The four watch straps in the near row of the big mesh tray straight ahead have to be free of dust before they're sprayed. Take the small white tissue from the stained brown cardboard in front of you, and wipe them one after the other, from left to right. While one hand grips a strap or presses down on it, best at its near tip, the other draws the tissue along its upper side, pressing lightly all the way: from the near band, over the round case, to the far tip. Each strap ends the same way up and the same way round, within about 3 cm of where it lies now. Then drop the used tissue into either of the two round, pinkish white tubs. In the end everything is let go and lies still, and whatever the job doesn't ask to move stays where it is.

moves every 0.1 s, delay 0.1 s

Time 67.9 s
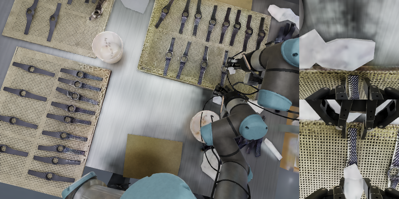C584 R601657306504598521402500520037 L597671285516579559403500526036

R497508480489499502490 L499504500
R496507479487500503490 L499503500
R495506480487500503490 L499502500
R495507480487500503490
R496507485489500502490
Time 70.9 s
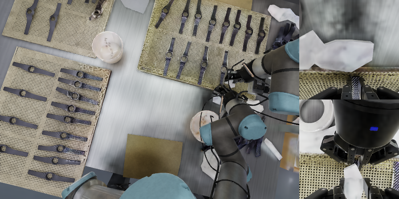C584 R599656289500600500402500519037 L596671285516580559403500526016

R498498498
R498499499
R499500499
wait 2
R500504501
R500507504
R501510509
R503513514
R504513516
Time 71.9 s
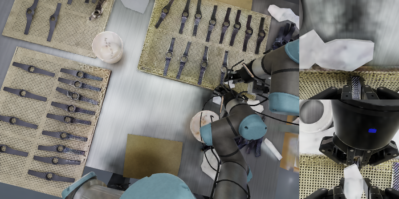C584 R598656289500600500402500519037 L596671285516579559403500526016

R504515516
R504517516
R503516513
R503519511
R503521509
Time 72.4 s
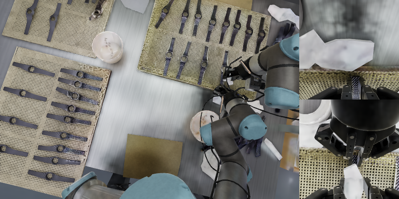C584 R599660293500600500402500519037 L596671285516579559403500526016

R502520507
R502520506
R502521505
R502518505
R502516506
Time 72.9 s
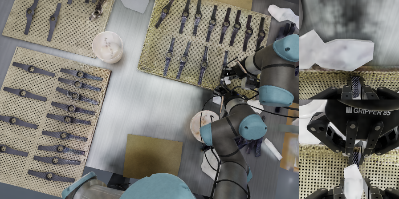C584 R599666295500600500402500519037 L596671285516579559403500526016

R503512508501500499490
R504508511502500499490
R504504515503500499490
R505503517504500499490
R505501518504500499490
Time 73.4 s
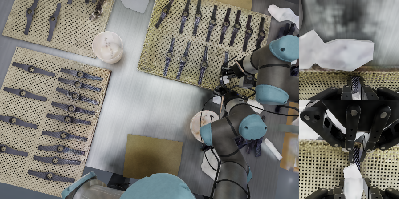C584 R600668298500600502402500519037 L596671285516579559403500526016

R505500519504500499490
R506498520504500499490
R506498521504500499490
R506498522504500499490
R507500523505500499490
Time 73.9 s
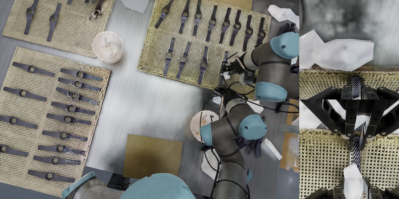C584 R601668303501600506402500519037 L596671285516579559403500526016

R507500524505500499490
R507501525505500499490
R507501526505500499490
R506502526505500499490
R506503525505500499490
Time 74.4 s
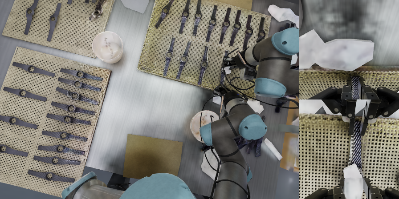C584 R603667310502599511402500519037 L596671285516579559403500526016

R505504524505499499490
R505505523505498499490
R505506522505498499490
R505506522505498499490
R505507523505498499490
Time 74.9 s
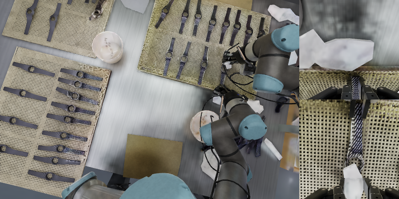C584 R604667317503599516402500518037 L596671285516579559403500526016

R505506524505497499490
R505505525505497499490
R505505525505497499490
R505504525505497499490
R505504525505497499490
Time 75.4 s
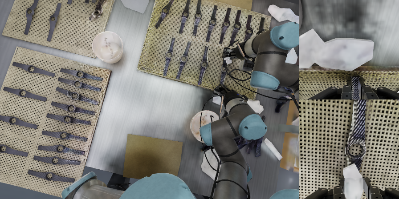C584 R605668324503598522401500515037 L596671285516579559403500526016

R505503525505497499490
R505503520504498499490
R505503521504498500490
R505503521504498500490
R505503522504498500490
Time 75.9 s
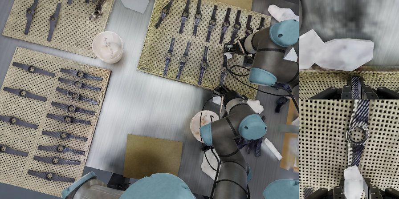C584 R606668330503596526401500512037 L596671285516580559403500526016

R505501521503499500490 L500499500
R504498519 L500497500
R503493513 L500497500
R502488508 L500496500
R502489504 L501496500
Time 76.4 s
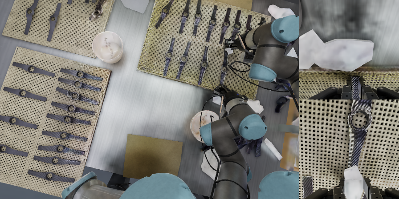C584 R607667336503596529401500511037 L596671285515580559403500526016

R501488501 L501496500500500500520
R501486499 L501496501500500500520
R501485499 L501497501500500500520
R500482497 L501492499500500500520
R500481496 L500488498500500500517
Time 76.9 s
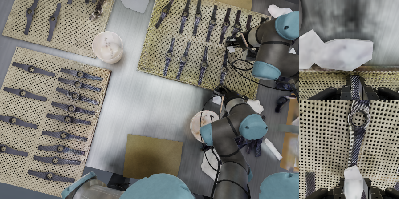C584 R607664336503596529401500511037 L596671285515580558403500526026

R499479494 L499484496
R499479491 L499481494
R499483493 L498485495
R499483491 L498485494
R498483491 L498485494
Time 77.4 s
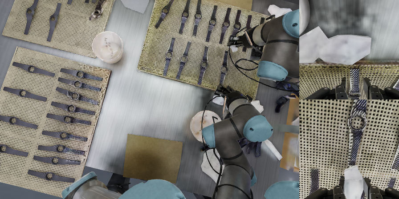C584 R607658334503596529401500511037 L596666284515580558403500526036

R499486492 L498488495
R499489494 L498491496
R499493496 L498495498
R500496498 L499498499
R500498499
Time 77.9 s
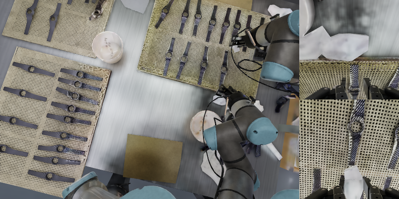C584 R606655332503596529401500511037 L596662283515580558403500526036

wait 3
L491496504
L468484513499500500500
L432466526498499501500
L388447536497499501500
L400454531497499501500
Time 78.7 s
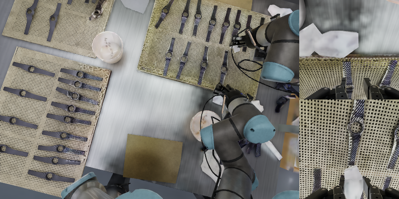C584 R606654332503596529401500511037 L589659285515580558403500525036

L368443530496499501500
L399458520497500501500
L366448514497500501500
L396461508
L363452499
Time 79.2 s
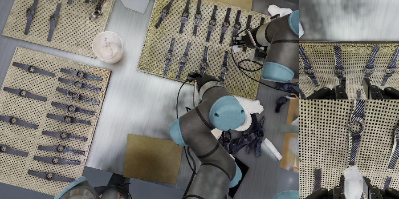C584 R606654332503596529401500511037 L554643294514582555403499525036

L394464496
L365458484498500500500
L397469485
L376466471
L367467459500500499500
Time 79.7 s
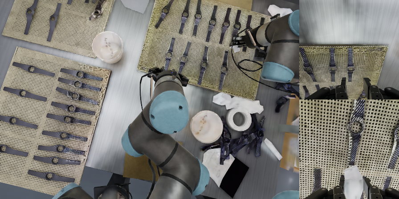C584 R606654332503596529401500511037 L518631292513583554403499525036

L393474463
L394477456
L408482455
L426487461
L449491471
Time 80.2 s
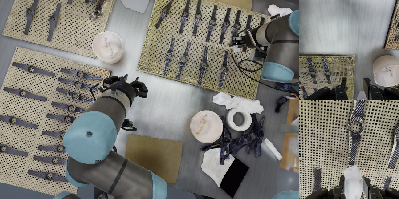C584 R606654332503596529401500511037 L485623281514583554403500525036

L469495482
L484498490
L492499495
L496500498
L498500499
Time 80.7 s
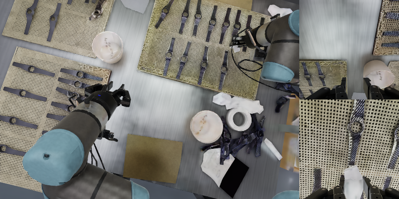C584 R606654332503596529401500511037 L475621275514583554403500525036

hold
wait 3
R497498496
R490491486
R480481470499501500490
R467468449498502500490
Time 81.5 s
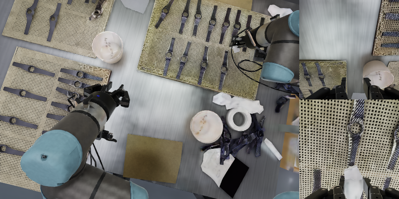C584 R605654331503596529401500511037 L475621275514583554403500525036

R456459427497504501490
R447453404496505501490
R441452383496506501490
R454464404497505501490
R453468392497505501490
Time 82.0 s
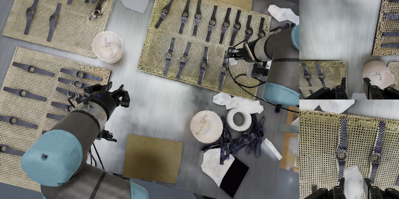C584 R592642309503596526401499515037 L475621275514583554403500525036

R454474382496505501490
R465481404497504500490
R464485392497504500490
R466491385497504500490
R467496378497505500490
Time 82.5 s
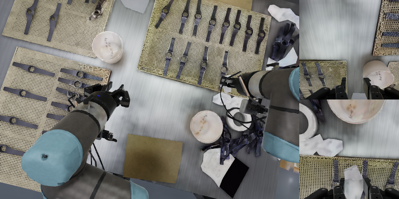C584 R580634278504597523402499520037 L475621275514583554403500525036

R470501380497505500490
R476504395497504500490
R483506419498503500490
R490505446
R494504468
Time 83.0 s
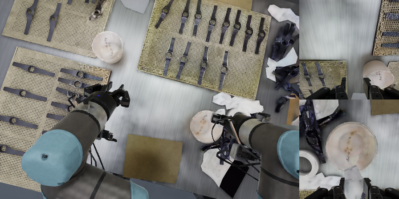C584 R571634245505598520403500524037 L475621275514583554403500525036

R497502483
R499501492
R500500496
R500500498
hold
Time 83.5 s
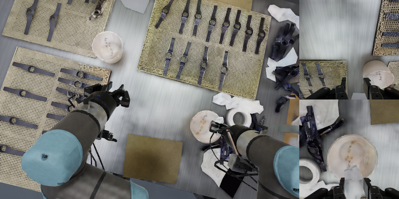C584 R570634240505598519403500525037 L475621275514583554403500525036

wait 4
R500506500
R500512500
R500516500
R500521500
R500523500
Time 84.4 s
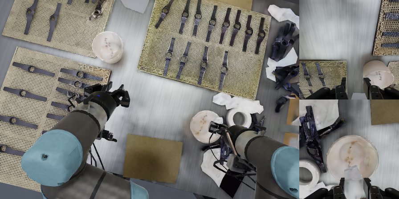C584 R570636239505598519403500525037 L475621275514583554403500525036

R500523500
R500523500
R500523500
R500522499
R500518500
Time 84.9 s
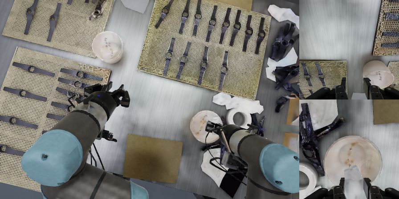C584 R570643239505598519403500525037 L475621275514583554403500525036

R500517499
R500516500
R499516500
R499515500
R499514500
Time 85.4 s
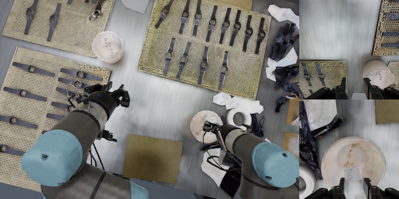C584 R570648239505598519403500525037 L475621275514583554403500525036

R500513500
R500512500
R500509500
R500506500500500500525
R500504500500500500525
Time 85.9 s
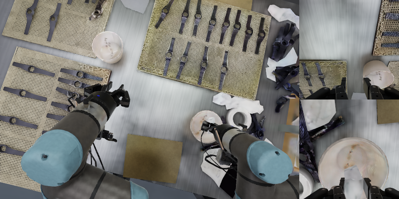C584 R570651239505598519403500525037 L475621275514583554403500525036

R500503500500500500525
R500502500500500500525
R500501500500500500521
hold
hold
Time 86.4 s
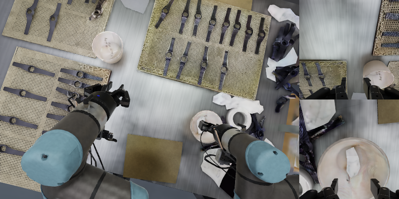C584 R570652239505598519403500525062 L475621275514583554403500525036

hold
hold
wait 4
R500495500
R500491500
R500485501
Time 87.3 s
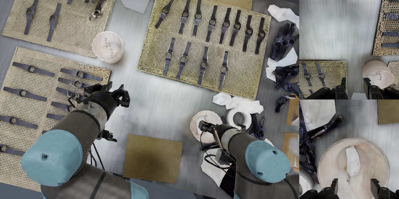C584 R570652239505598519403500525062 L475621275514583554403500525036

R500481501
R500484501
R500488501
R500492501
R500496501
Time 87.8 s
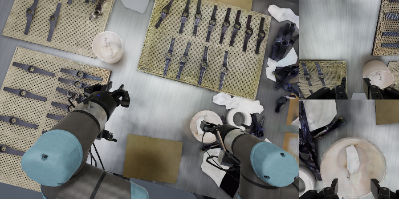C584 R570648239505598519403500525062 L475621275514583554403500525036

R500498500
hold
hold
hold
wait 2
R505492499501499500500
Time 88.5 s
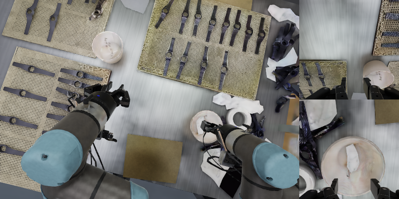C584 R570647239505598520403500525062 L475621275514583554403500525036

R519466496504497500500
R536433489508494500500
R551402478512490499500
R558386466515488498500
R546408469513490498500
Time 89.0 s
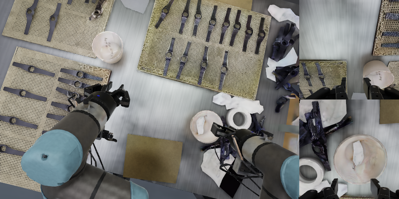C584 R577633237504597525402499520062 L475621275514583554403500525036

R540416464513491497500
R529436469510493497500
R519456477507495497500
R512473484504497498500
R506485491502498499500
